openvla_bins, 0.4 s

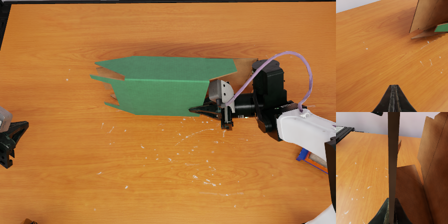R 62 -8 785, -97 5 25, 3 -95 32, 3. L -332 33 750, 49 -47 74, 84 49 -24, 0. Camera 850, -2 -40 -92

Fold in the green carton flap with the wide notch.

129 139 137 130 125 129 0 162 134 136 133 147 162 0
